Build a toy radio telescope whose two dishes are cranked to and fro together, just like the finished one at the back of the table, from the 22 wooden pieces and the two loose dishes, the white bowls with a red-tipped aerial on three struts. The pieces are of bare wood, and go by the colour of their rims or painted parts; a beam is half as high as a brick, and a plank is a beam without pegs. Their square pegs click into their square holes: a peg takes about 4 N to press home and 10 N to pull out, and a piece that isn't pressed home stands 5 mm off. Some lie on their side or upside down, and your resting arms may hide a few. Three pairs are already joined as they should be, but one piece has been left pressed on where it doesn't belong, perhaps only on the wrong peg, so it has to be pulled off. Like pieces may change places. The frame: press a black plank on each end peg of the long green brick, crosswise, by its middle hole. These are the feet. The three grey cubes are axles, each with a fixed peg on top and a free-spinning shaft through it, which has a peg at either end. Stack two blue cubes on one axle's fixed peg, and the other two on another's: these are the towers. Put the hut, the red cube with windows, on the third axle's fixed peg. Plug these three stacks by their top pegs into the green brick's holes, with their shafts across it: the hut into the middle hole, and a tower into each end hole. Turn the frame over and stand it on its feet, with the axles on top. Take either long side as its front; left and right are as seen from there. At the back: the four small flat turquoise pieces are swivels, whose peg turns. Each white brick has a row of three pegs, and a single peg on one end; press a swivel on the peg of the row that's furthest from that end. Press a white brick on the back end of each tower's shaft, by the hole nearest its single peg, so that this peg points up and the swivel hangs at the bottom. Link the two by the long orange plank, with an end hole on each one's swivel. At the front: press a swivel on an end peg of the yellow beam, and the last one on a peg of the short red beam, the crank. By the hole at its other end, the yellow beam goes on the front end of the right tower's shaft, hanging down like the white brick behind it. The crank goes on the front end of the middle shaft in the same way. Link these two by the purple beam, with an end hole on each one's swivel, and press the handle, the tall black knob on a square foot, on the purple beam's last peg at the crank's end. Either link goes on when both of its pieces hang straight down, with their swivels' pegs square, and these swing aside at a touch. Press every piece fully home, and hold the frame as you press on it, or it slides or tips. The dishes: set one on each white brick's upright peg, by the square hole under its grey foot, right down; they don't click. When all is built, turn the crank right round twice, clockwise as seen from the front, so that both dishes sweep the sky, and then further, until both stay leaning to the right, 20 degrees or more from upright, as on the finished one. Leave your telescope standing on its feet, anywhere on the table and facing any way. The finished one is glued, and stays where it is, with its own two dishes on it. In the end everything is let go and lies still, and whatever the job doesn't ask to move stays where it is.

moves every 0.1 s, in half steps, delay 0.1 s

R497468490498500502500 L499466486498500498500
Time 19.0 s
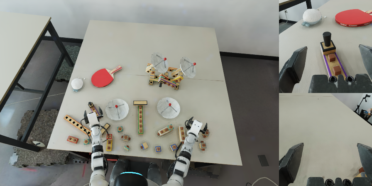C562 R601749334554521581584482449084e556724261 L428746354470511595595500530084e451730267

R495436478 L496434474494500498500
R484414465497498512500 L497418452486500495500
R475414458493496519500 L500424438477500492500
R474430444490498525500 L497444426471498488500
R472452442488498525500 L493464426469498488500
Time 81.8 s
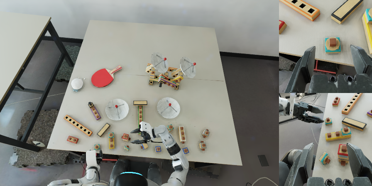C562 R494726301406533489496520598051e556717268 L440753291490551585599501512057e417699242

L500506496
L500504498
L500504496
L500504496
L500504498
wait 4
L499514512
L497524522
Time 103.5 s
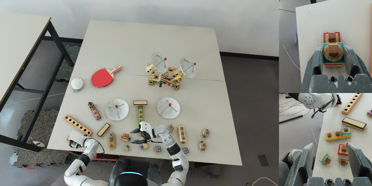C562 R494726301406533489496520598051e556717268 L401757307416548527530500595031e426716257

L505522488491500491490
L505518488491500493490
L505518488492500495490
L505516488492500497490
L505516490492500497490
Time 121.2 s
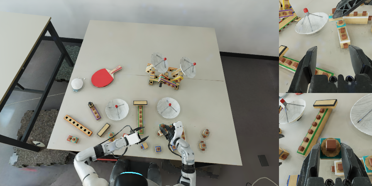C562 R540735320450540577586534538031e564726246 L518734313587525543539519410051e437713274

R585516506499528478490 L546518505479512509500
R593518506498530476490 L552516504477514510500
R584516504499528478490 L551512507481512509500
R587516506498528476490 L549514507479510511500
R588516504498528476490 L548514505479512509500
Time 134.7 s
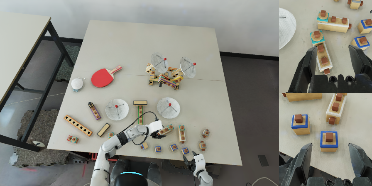C562 R576752284473550582595501531057e565718211 L544740314587548509516491402051e467708285

R497512512
R493524520
R493528519
R493528513
R495524512
R495522512
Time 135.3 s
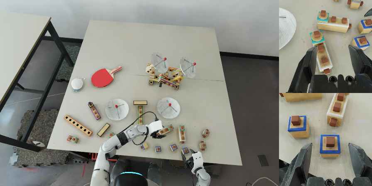C562 R575756288472550582595502531057e565721214 L544740314587548509516491402051e467708285

R495520510
R496514506
R496512506
R495512508
R495514510
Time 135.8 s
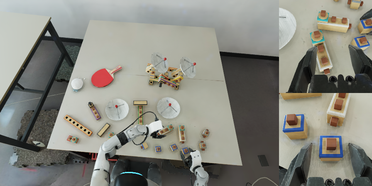C562 R574759290472550582595502531057e565723216 L544740314587548509516491402051e467708285

R495512508
R496508504500498498460
R498504502500498498460
R498502502500498498460
R498502502500498498469
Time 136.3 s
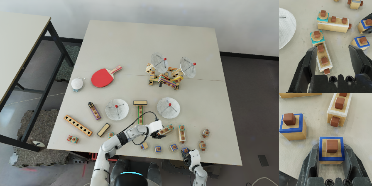C562 R574760291473550582595501531031e564724217 L544740314587548509516491402051e467708285

R498502502500498498469
R498500500500500498469
hold
hold
hold
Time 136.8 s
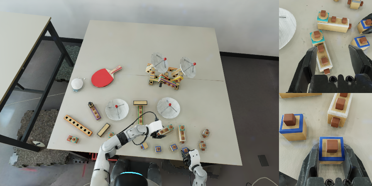C562 R574760291473550582595500531031e564723217 L544740314587548509516491402051e467708285

hold
R502474502 L504494498494496494500
R506446504500504502490 L508488495487494489500
R521428517502514504490 L511484491483492487500
R534422528504522504490 L511486491483492487500
R538434527504524504490 L511488489485494489500
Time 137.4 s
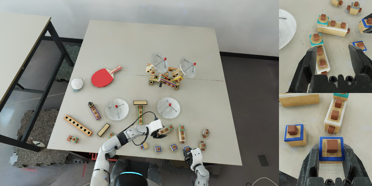C562 R575753292476551583596501528031e566721216 L545738314589544510518484403051e467709285

R548444531502530502490 L511488489483494489500
R557450538502536502490 L513486489481492487500
R546464529502528502490 L511490489485494489500
R550472527500530502490 L511488489485494489500
R560472534500536502490 L513486487483494487500
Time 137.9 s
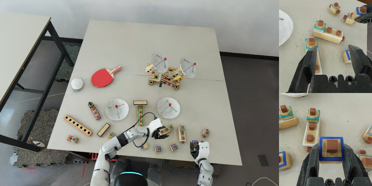C562 R585742299493550586600501507031e570719221 L547735313592538511522473406051e467711284

R548478527500530502490 L509490489485494491500
R550486525500530502490 L511488487485494489500
R558488530500536502490 L513486487483494487500
R571490541502544502490 L513484487479492485500
R573502537498544502490 L515480487479492483500
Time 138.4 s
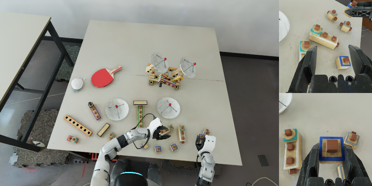C562 R596738308515549586598502482031e571720231 L549733312594532513525461411051e467713283

R571512535496542502490 L515482487479492483500
R564516530496540500490 L515484487481494485500
R550518521496530500490 L511486489487494489500
R537518516498522498490 L507488491489496491500
R529518514500516498490 L507490491491498493500
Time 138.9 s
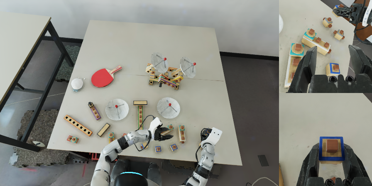C562 R608740315536551578590504456031e570720244 L551730310596525515526449418051e468716281

R523520514502512498490 L507492491493498492500
R519514515502510498490 L505494492494498494500
R515508513502508498490 L505494492496500494500
R511504513502506498490 L505494492496500496500
R505504510 L506498494
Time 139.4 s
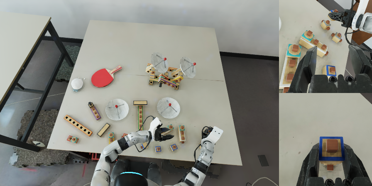C562 R612745317543551574585504448031e568720248 L551729310596523516526445421051e468716281

R501504508 L504498494
R499500508 L504500494
R499500508 L502500494
R499500508 L502500496
R499500508 L502498496
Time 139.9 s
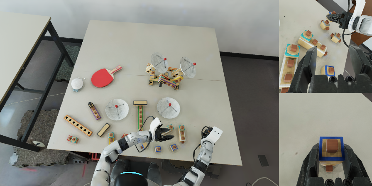C562 R613747317545551573584503446031e568720249 L552729309596522516526444421051e468717281

R499496508
R499492508
R497490508
R497490510
R499490508
R499492508
R499492508
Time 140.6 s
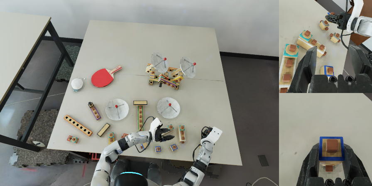C562 R613748317545551573584503446031e568720249 L552729309596522516526444421051e468717281

R498494506
hold
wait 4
R500500500
R500502500
R500504500
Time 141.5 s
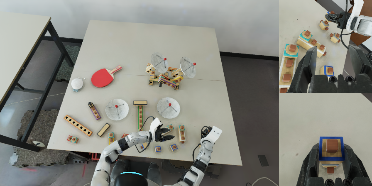C562 R613747318545550574585503447031e568720250 L552729309596522516526444421051e468717281

R500506500
R500508500
R500508500
R500506500
hold
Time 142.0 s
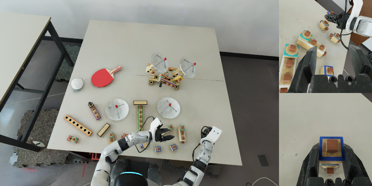C562 R613748318545550574585503447031e567720250 L552729309596522516526444421051e468717281

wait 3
R498502498
R498504498
R498504500
R500506498
R502508498
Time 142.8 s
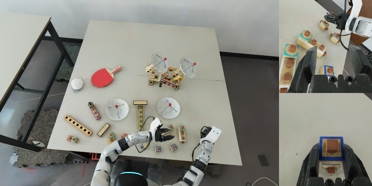C562 R613748318545550574585503447031e567721250 L552729309596522516526444421051e468717281

R502506498
R502506498
hold
hold
hold
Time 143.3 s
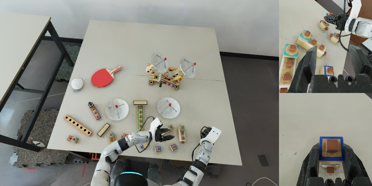C562 R613749318545550574585503447031e567721250 L552729309596522516526444421051e468717281

hold
R500502500
hold
R500504500
R500504500
R500506500
R500504500
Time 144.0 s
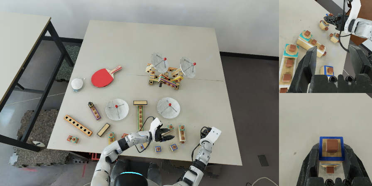C562 R613750318545550574584503447031e567721250 L552729309596522516526444421051e468717281

hold
hold
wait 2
R498508498
R498514498498500500490
R498516496
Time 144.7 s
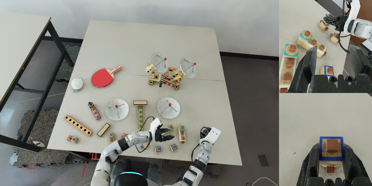C562 R613751318545550574585503447031e567721250 L552729309596522516526444421051e468717281

R498520494494500502490
R495526490494500502490
R495530490492500505490
R495524490494500504490
R495524490492502505490
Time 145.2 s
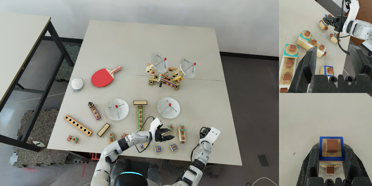C562 R613752318545549575585503447031e566721250 L552729309596522516526444421051e468717281

R495518490494502502490
R495518490494500504490
R495518492494500504490
R497520490494500504490
R497518490494500504490
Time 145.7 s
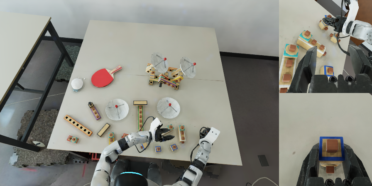C562 R613752318545549574585503447031e566721251 L552729309596522516526444421051e468717281

R497518490494500502490
R497518490494502502490
R497516492494502502490
R497516492494502502490
R495516492494500504490
R495516492
R495516492
R497514492
R497514492
R498514494
R498514494
R497514492
R497512492
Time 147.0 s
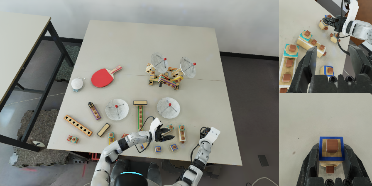C562 R613752318545550574585503447031e566721251 L552729309596522516526444421051e468717281

R498512494
R495514492
R497514492496500502521
R498514494496500502521
R498510496498500502517
R504486506506500496500
R502486506506500496500
R502488506
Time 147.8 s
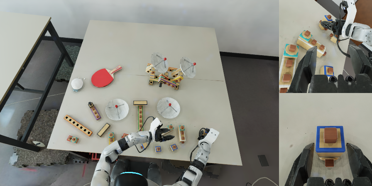C562 R612756316544554572585503447051e566722250 L552729309596522516526444421051e468717281

R502488506
R496468494
R487446481
R454426469508492497500
R430412467514484497500
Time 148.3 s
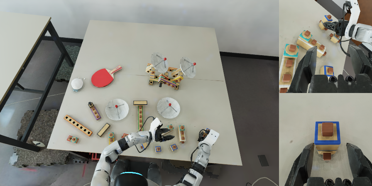C562 R610753313544554571585501447051e566724245 L552729309596522516526444421051e468717281

R418418471518480497500
R418432477516480497500
R424444479516482497500
R451460485512488497500
R449470485512486497506
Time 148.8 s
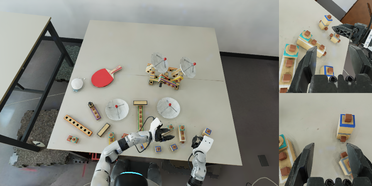C562 R594742305535548580591504458051e564728231 L552729309596522516526444421051e468717281

R441478482510484495506
R426480475512480495500
R445478486510484495500
R443482488510484497500
R433488483510482497500
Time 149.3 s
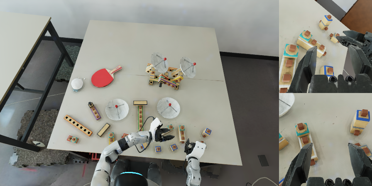C562 R582739300527544586595503469056e559730222 L552729309596522516526444421051e468717281

R420492475512478497500
R443488486512482495500
R445490486512484495500
R435498482510482497500
R422502475510480497500
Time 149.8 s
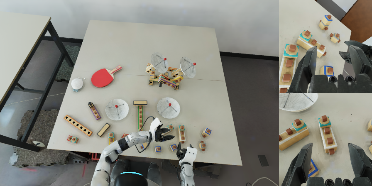C562 R568740295515539591598504481056e554729214 L552729309596522516526444421051e468717281

R443496486510484495500
R443498486512484495500
R435506480510482497500e483478461
R420512473510480497500e479474455
R439504484510484497500
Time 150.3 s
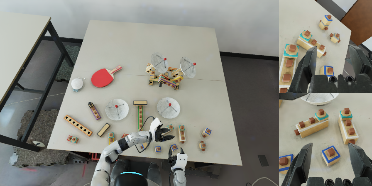C562 R555742290505534594600503494056e548727205 L552729309596522516526444421051e468717281

R441508484510484497500
R439514480508484497500
R436518476508484499500
R443514482508484499500
R461508487506490500500
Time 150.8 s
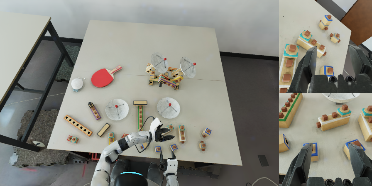C562 R542745286494529596600501506056e544724200 L552729309596522516526444421051e468717281

R472512494504492500500
R476516500
R478520501
R480518499500496502500
R484516497
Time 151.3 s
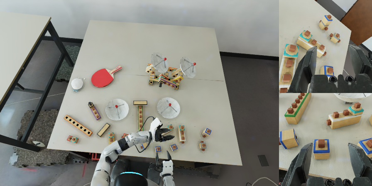C562 R537749286490527596599500511056e543724200 L552729309596522516526444421051e468717281

R484512499502496502500
R484512499
R482512499502496502500
R486508497
R490504497
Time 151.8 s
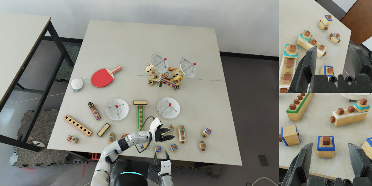C562 R535752286488526596599500513056e542726201 L552729309596522516526444421051e468717281

R492500497
R494498498
R494498498
R494498496
R494498496
hold
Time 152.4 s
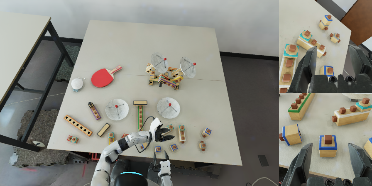C562 R534752286487526596599501513056e542726201 L552729309596522516526444421051e468717281

hold
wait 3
R499510512
R497518522
R496524526498498498500
R497524520
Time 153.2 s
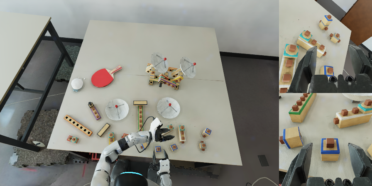C562 R533753289486524596599501514056e542728203 L552729309596522516526444421051e468717281

R499520512
R499518510
R499516510
R499516512
R499514512498498500500
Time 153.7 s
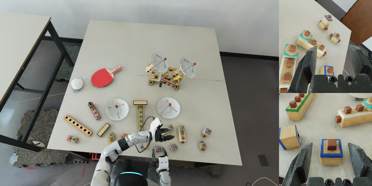C562 R532756292486526596599501515056e542730206 L552729309596522516526444421051e468717281

R499514514
R499510510
R502508504500500500460
R502502502500500500460
R502500502500500500460
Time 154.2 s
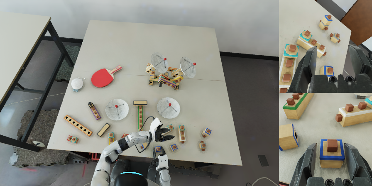C562 R532758293485526595599500515037e542731208 L552729309596522516526444421051e468717281

R502500502500500500469
R502500502500500500469
R502500502500500500469
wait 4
R506474502
R512444503500504500490
R543418513502512500490
